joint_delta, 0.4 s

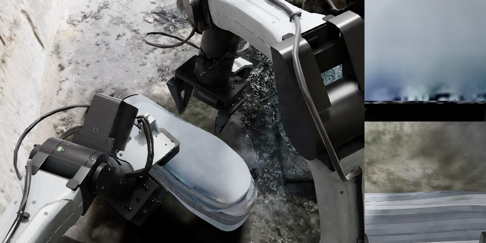R joints 29 119 94 -76 -19 60, 283 23 81, -31 19 -93, -54 -84 0, 73. L joints -18 48 29 -52 8 22, 156 118 72, 26 -23 -94, -66 -75 0, 73. Camera -124 5 800, 48 6 -87, 3 -100 -5

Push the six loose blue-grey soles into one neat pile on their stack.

R505494497498500503501 L492509511499501497501
